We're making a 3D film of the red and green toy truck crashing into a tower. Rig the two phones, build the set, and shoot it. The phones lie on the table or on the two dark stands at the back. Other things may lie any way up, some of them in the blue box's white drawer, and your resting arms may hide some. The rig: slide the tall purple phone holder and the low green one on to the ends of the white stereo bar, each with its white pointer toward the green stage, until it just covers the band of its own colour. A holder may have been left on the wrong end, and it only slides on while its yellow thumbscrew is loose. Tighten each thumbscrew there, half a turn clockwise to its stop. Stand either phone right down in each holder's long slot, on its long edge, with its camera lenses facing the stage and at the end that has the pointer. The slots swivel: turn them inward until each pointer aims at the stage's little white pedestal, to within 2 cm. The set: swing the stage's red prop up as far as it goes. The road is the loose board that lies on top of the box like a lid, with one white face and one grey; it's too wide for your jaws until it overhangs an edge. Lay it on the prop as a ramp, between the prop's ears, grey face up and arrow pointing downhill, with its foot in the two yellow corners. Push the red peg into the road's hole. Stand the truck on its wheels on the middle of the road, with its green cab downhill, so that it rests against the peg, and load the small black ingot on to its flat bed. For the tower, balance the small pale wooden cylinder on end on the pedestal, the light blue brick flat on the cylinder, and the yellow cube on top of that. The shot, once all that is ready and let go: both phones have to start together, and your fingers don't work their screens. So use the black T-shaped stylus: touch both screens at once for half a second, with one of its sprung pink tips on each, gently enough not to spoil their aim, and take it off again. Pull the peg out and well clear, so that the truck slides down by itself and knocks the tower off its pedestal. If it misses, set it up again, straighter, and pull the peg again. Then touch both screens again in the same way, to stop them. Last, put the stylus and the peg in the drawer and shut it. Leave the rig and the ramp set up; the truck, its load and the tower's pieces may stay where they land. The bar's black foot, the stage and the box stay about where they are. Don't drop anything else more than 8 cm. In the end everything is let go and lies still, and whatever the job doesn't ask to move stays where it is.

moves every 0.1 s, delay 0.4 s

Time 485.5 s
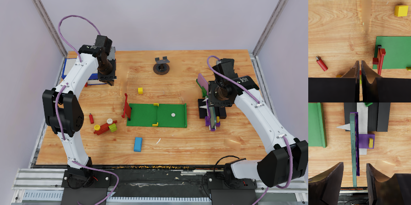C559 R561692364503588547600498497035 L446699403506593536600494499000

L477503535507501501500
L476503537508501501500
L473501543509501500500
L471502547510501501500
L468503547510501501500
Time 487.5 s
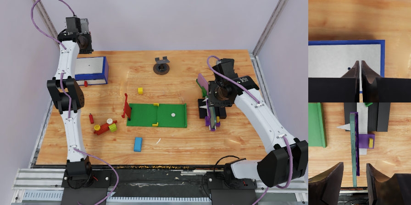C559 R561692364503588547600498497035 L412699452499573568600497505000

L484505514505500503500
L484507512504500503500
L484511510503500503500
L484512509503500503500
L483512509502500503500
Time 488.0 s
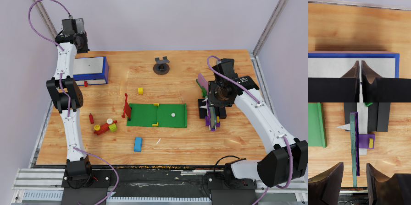C559 R561692364503588547600498497035 L407700457497570572600498506000

L483515507501500503500
L485515506
L488512506
L490509506
L490509506
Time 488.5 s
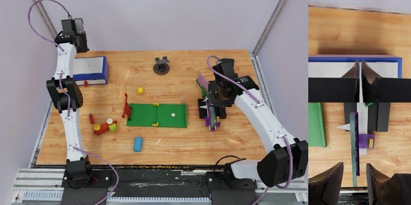C559 R561692364503588547600498497035 L406702458496569572600499507000

L490509506
L490509506
L491509505
L493510502
L497508501
L501504500
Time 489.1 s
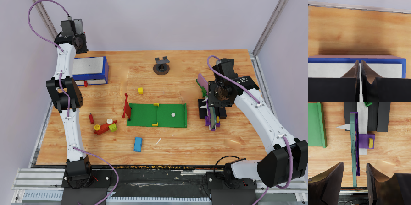C559 R561692364503588547600498497035 L404702459495568573600500506000

hold
L501497500
L501497500
L500497499
L501497499
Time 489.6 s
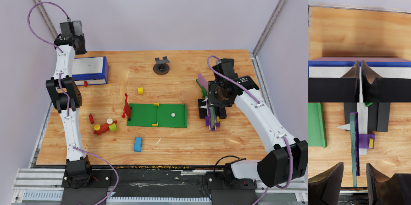C559 R561692364503588547600498497035 L402705459495568573600501506000

L500497499
L501497500
L500498500
L501498500
L500498499
L500498499
L500498499
L500498500
L501498500
L500498500
L500501503502500500500
L499505506504500500500
L499512504503500500500
L499514501
L500504500503500500500
L500497501504500501500
L500500500
L501502498500500500500
L500501496
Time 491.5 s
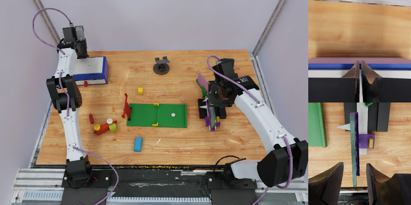C559 R561692364503588547600498497035 L402713459495569572600501506000

L500500495
L500497493500500500500
L501495491502500500500
L501496486
L502496480
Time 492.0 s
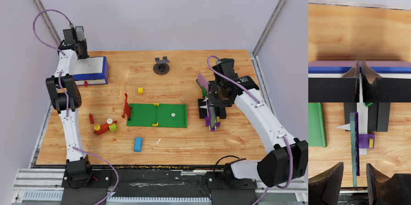C559 R561692364503588547600498497035 L402714460495567574600501506000

L502499477
L501500476497500500500
L501501477
L501502476
L501504475497500500500
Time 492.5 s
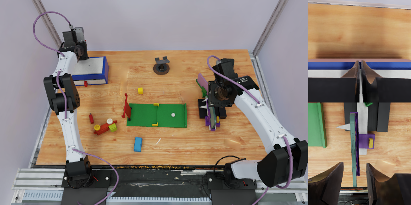C559 R561692364503588547600498497035 L403713456495565576600501506000

L501505474496500500500
L500507476496500500500
L500508478495500500500
L500508483495500500500
L500509487495500500500
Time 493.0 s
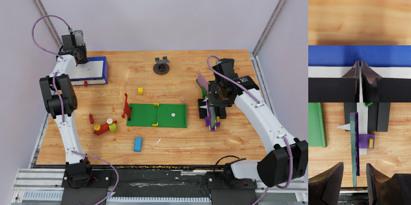C559 R561692364503588547600498497035 L403712450495565576600501506000

L500509488495500500500
L500509488495500500500
L500508486492500499500
L501507483489500499500
L501495487491500499500
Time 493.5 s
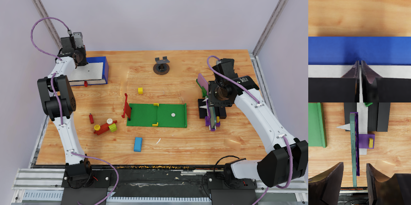C559 R561692364503588547600498497035 L403712447495565576600500506000

L500483491493500500500
L499474498497500500500
L498467505502500501500
L498474506503500501500
L498485503
L498492502
L498491503
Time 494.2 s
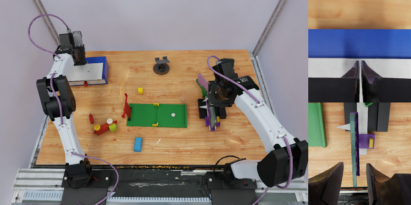C559 R561692364503588547600498497035 L404706445496569572600500506000

L498490504
L498489505503500501500
L499490505503500501500
L499493504
L499497502
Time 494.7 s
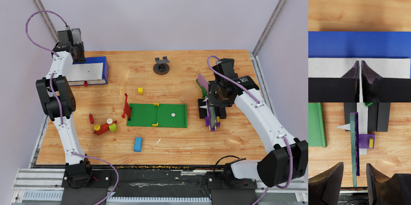C559 R561692364503588547600498497035 L404705445496570571600500506000

L499499501
hold
hold
L497490489502500509500
L495481478503500517500
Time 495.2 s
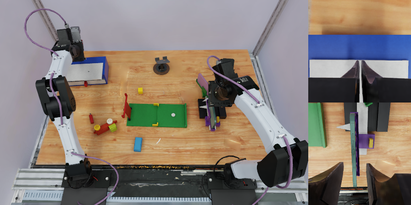C559 R561692364503588547600498497035 L403703446496569572600500506000

L498476464503500524540
L500468459504500527540
L505470472505501522532
L508478476504502523500
L506490476502501524500
L506502470499500527500
L508500471500501528500
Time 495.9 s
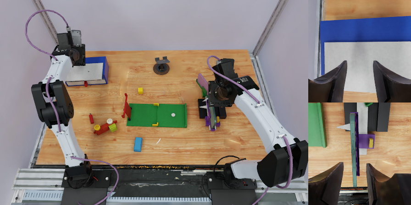C559 R561692364503588547600498497035 L403694434482564575597523503040

L508495476502501529500
L506494478503501530500
L505495479503500530500
L504498479503500530500
L504498480504499530500
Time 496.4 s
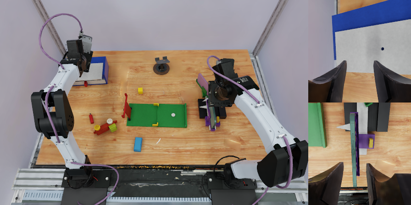C559 R561692364503588547600498497035 L408695424469557576586550498040

L504496480504499529500
L505494481505499529500
L506493481506499529500
L506494483508499528500
L507495484508499528500
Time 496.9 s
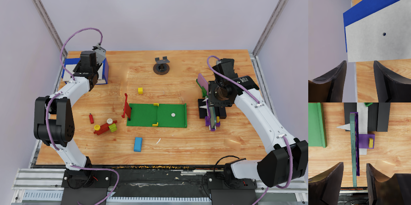C559 R561692364503588547600498497035 L411697417456544578564576493040

L506502488507499527500
L506511492505499527500
L504526496500499524500
L503532497497499520500
L502527497497499515500
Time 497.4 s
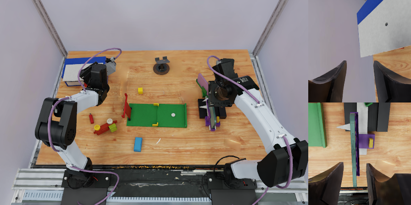C559 R561692364503588547600498497035 L415696413449523583536593496040

L502521496499499511500
L503520495498499508500
L503521493497499506500
L503521493496499505500
L502521492496499504500
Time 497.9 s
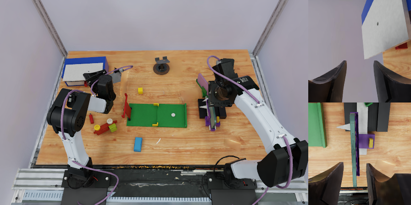C559 R561692364503588547600498497035 L415705414446515583516598493040

L502521492496499504500
L502522492495499503500
L502522492495499503500
L502520492495498503500
L502517492496498502500
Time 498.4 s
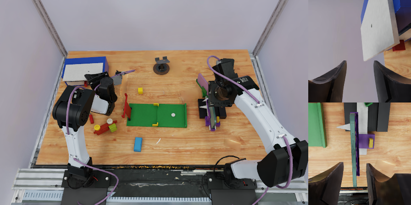C559 R561692364503588547600498497035 L415709415446513583510599491040

L502514492497498502500
L503511493
L503511493
L503511493
L502510493
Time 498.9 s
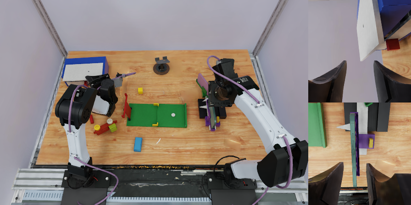C559 R561692364503588547600498497035 L415711415445514582508599489040

L501508494
L499505495
L499503497
L499502499
hold
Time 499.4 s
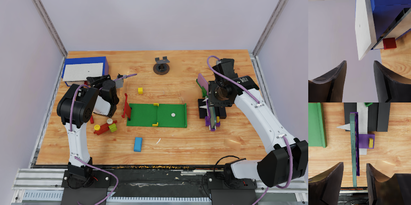C559 R561692364503588547600498497035 L416713414444514582507599488040

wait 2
L496502506500502499500
L492503512500503499500
L486503517
L483502521
L485497520
L488493521502502499500
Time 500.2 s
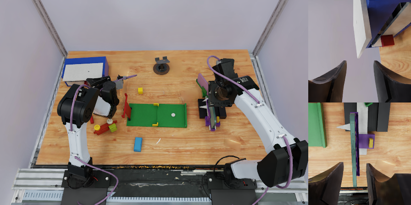C559 R561692364503588547600498497035 L416715414444515582507599486040

L491492520502502499500
L491492520502502500500
L492495517
L492497515
L491496515
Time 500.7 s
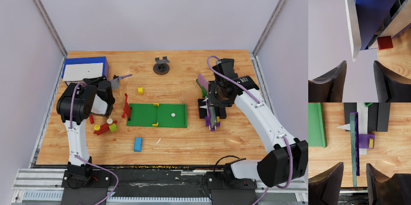C559 R561692364503588547600498497035 L410717417444516581508599486040

L491494516
L493493515
L493493514502501500500
L494494513
L495494512
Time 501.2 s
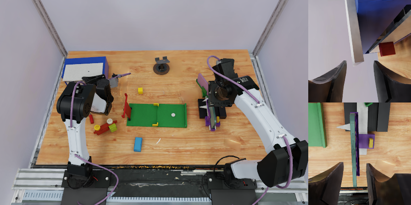C559 R561692364503588547600498497035 L407717420444516581508599486040

L496493511
L497492510
L498491510
L498493509
L499496505
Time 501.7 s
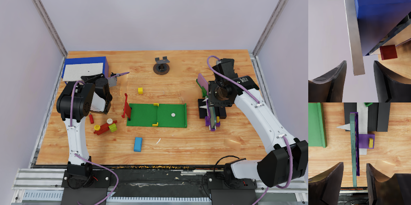C559 R561692364503588547600498497035 L406718420443516581508599486040

L500500502
hold
hold
hold
hold
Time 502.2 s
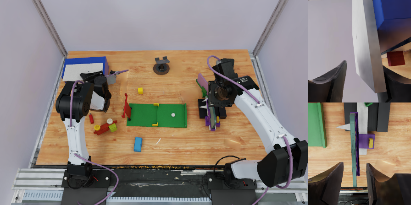C559 R561692364503588547600498497035 L406716423445514582508599488040

hold
hold
R489490495494498506500 L500500500500500500460
R478480491489497512500 L500500500500500500460
R479480491489497512500 L500500500500500500475
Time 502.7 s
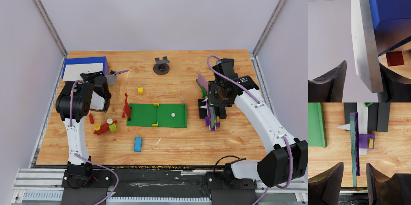C559 R561692364503588547600498497035 L406716423445515582508599488040

R475475496491497514506 L500510494493500498495
R473475498492497515506 L500506491492500498495
R470471504493497516505 L500502489491500499495
R463469510493497520500 L501491487493501498495
R457470511491496523500 L501481485496501498495
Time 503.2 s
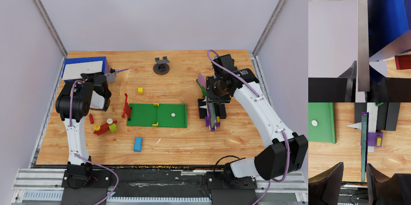C559 R555687365492591540600508500039 L406712424444511582506599491006

R454472511490496524500 L503476485498502497495
R453475510489496525500 L504472488501503497495
R464481503490496520500 L503473492504503497495
R463481502490496521500 L506470494506505497495
R461479504490495522500 L509467496507507497495
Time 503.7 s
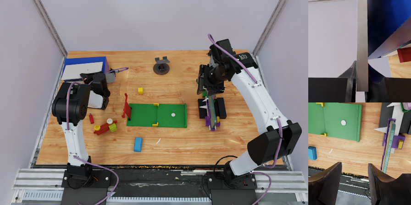C559 R543677372473590536596528503041 L406710421446518582506598482006

R467481503492496519500 L509467497508507497495
R464480505491496520500 L514459495510511496495
R462479505490495522500 L519453493511514495495
R467479505492496519500 L517454493512512495495
R464479506491495521500 L522447492514515494495
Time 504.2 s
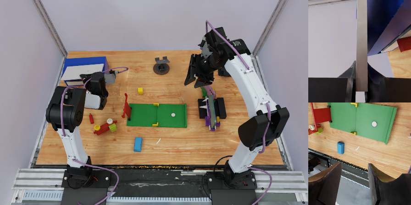C559 R530672378451584525587550502041 L408708419452525584508597476006

R461478505491495522500 L526445490515518493495
R465477504493495520500 L524454489513517494495
R462476505493494521500 L527453488514519494495
R458473508494493523500 L529454487514521493495
R461473507496493521500 L526462488512518494495
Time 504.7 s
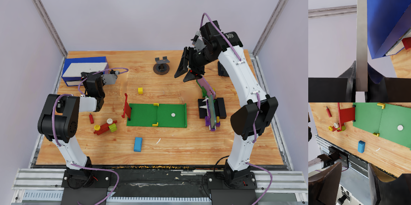C559 R520668384435574517575566499041 L414699415468525591510597477006

R459474510497493522500 L526460487513519494495
R458472511497493524500 L527458487514520493495
R462471511499493523500 L524462487513518494495
R459471513501492524500 L526460484514520494495
R457472515502491526500 L527457484515521493495
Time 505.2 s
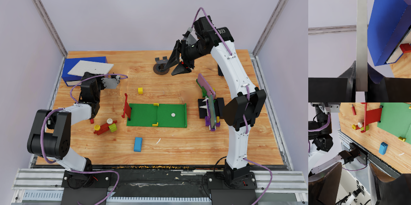C559 R510664389423563511563578496041 L421693411488523597512597479006

R462473512503491523500 L523461485514518494495
R462485507499490522500 L527458483514521493495
R463498503495490520500 L530456481515523493495
R468510498491491516500 L533454477515526492495
R472521494488491512500 L535452474516528492495
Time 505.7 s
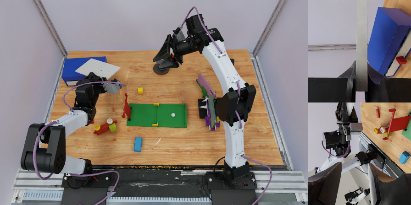C559 R496660398409542506541591496041 L430688404513519597516597479006

R482513494491493508500 L537450473517529492495
R489502494496494507500 L537451472517530492495
R493493494499495506500 L537451470518530492495
R495491492500495505500 L536449469520530493495
R495493491500495504500 L536447467524530493495
